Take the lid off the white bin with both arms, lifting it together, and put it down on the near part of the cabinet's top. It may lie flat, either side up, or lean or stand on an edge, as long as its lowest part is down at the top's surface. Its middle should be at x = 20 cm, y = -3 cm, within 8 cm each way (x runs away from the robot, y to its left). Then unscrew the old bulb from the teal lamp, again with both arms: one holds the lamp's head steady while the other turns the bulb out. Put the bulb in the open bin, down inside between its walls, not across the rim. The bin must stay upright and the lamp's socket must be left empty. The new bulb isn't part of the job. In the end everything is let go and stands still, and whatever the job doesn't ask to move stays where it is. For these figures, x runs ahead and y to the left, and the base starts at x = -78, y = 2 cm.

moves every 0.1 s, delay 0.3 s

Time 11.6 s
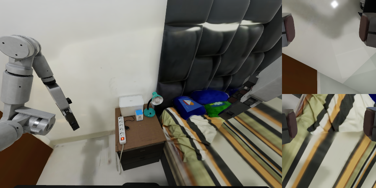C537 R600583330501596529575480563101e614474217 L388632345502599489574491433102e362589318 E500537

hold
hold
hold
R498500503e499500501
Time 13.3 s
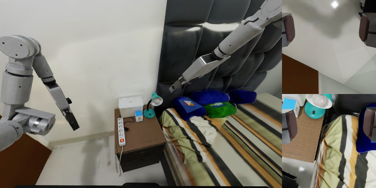C537 R558590389482582554594498535101e607474257 L393632344502599489574491433102e367589317 E500537

R435534550501518523500e481530557
R440536544500518523500e481535554
R449539537498520523500e481538551
R457542531497521522500e481541546
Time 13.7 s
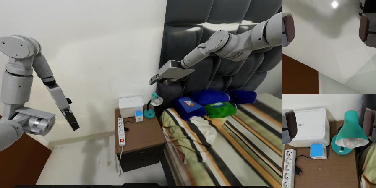C537 R529600415470570564595529512101e599484280 L393632344502599489574491433102e367589317 E500537

R466544525496521521500e482543542
R475548517495521520500e484543536
R484547513495521519500e485542531
R491547507495520517500e486541526
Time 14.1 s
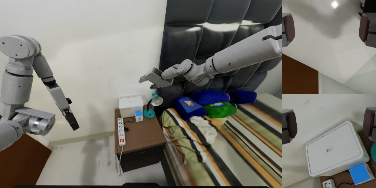C537 R511615431470562573578559482101e592499300 L393632344502599489574491434102e367589317 E500537

R497546502495518514500e488538522
R500543497495517511500e489535517
R502538495496515509500e490530513
R502531493496512508500e492524510
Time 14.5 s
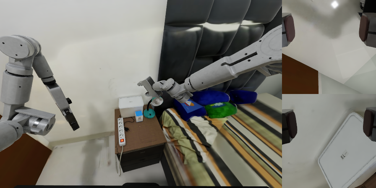C537 R508633436477559577552575458101e586516312 L393632344502599489574491433102e367589317 E500537

R503523494497508505500e495517506
R502513497499505503500e497510504
R500506498e499505501
R500502499
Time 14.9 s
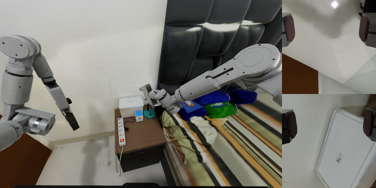C537 R510645434485561578534577446101e583526316 L393632344502599489574491433102e367589317 E500537

hold
hold
hold
L501502502e501501500
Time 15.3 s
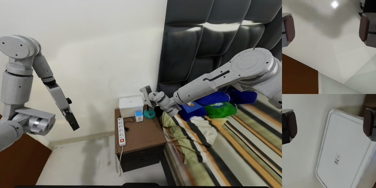C537 R510647434485561578532578446101e582528317 L393632344502599489574491433102e367589317 E500537

L505506507501498500500e502503500
L510512514503495501500e504506500
L514518520504494501500e507510500
L517523527505493502500e509512500
L520527534507492503500e511514500
L521530540509492503500e512516499
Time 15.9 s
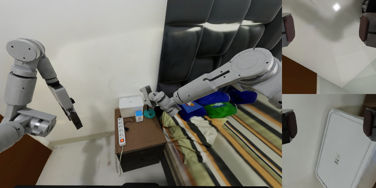C537 R510647434485561578532578446101e582528317 L397636350501600493578495438102e369592317 E500537

L520531545511492503500e514519498
L520531550512493504500e515520497
L522529553514495504500e516520496
L522524555516496504500e516522495
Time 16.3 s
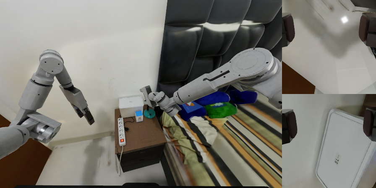C537 R510647434485561578532578446101e582528317 L405648367497600508586506449102e374598317 E500537

L524519556518498504500e517522494
L528512555519501504500e517522493
L532506551519503504500e517520493
L535499547518504503500e517519493
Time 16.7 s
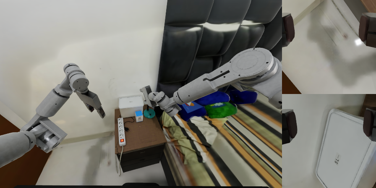C537 R510647434485561578532578446101e582528317 L414657392490594532588523458102e380606315 E500537

L538494540518505503500e516517492
L540489534517506503500e515516492
L540487527515506502500e514514492
L537485521513506501500e512512493
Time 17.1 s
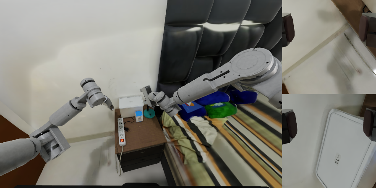C537 R510647434485561578532578446101e582528317 L429656414488581558584539463102e387614312 E500537

L532486514510506501500e509510494
L525490508508504501500e507507495
L515495504505502500500e503505497
L506499501e501502499
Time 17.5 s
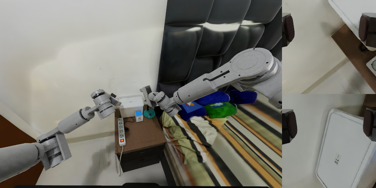C537 R510647434485561578532578446101e582528317 L444649424492567574580548464102e391619309 E500537

hold
hold
hold
hold
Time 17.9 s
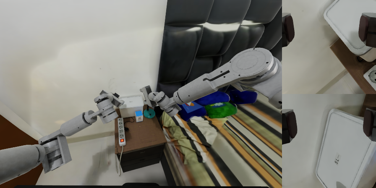C537 R510647434485561578532578446101e582528317 L448648424494564577579550464102e393620308 E500537

R500501501499500500474 L499501501499501502473
R500502502499500500474 L499502502499503503473
R501504505499502501481 L497504504498505507480e507504498
R501507507498503501474 L496506505497507510474e510503498
R500509508497503501475e502514506 L497508506496509511482
R500510509497503502480e504517508 L495508508496510513474
R501512509497504503496 L494506510497510514496e504494505
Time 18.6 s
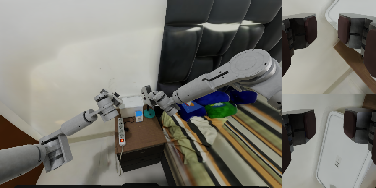C537 R511648436487562577530577444047e582530318 L447649426493565575571556458051e394620309 E500537

R502511510497504502494 L493508509497509514493e508498502
R501507506498502501500 L497506504498505508500
R499507505498502501500 L497505505498505507500
R501509508498502501500e502516505 L496507508497507510500
